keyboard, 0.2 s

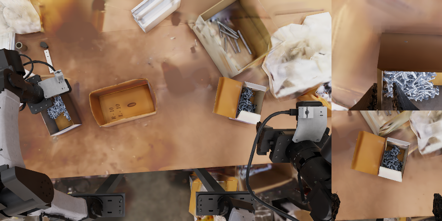R 278 550 -17, -1 87 48, 100 1 0, 94. L -363 793 72, 1 100 -2, 45 -2 -89, 17. Camera 857, 3 100 4, 100 -3 0

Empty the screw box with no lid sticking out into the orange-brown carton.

L> x7
